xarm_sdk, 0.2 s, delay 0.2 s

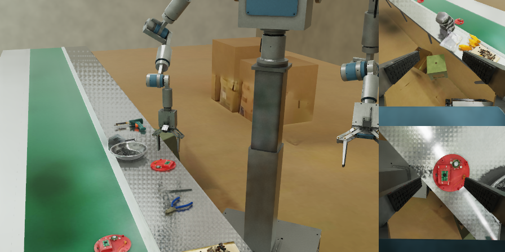R 113 -451 77, 1 1 -100, 12 -99 -1, 92. L 561 406 353, 73 3 -69, 2 -100 -3, 92. Base. Camera 1733 378 875, -86 -38 -34, -41 91 0
right.set_servo_cartesian([113.3, -451.1, 76.7, -179.7, -0.4, 7.2])
right.set_gripper_position(834)
left.set_servo_cartesian([561.0, 405.7, 353.0, -177.9, -46.5, -0.6])
left.set_gripper_position(841)
base.move(0.0, 0.0, 0.0)

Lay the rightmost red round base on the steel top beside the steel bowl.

right.set_servo_cartesian([112.7, -452.4, 88.0, -179.8, -0.4, 7.2])
right.set_gripper_position(848)
left.set_servo_cartesian([561.1, 405.5, 353.2, -177.9, -46.5, -0.7])
